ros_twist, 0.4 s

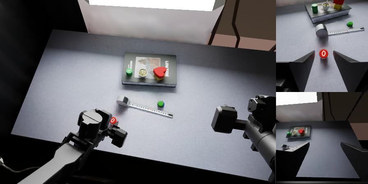R 354 -249 283, 75 0 -66, 0 -100 -1, 86. L 330 143 53, 68 -22 -70, -31 -95 0, 49. Camera 149 6 745, 42 7 -90, 16 -99 0

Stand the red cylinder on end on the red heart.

right_twist: {linear: {x: 0.000, y: 0.000, z: 0.000}, angular: {x: 0.00, y: 0.00, z: 0.00}}
right_gripper: {position: 0.086}
left_twist: {linear: {x: 0.012, y: -0.001, z: -0.045}, angular: {x: 0.00, y: 0.00, z: 0.00}}
left_gripper: {position: 0.048}
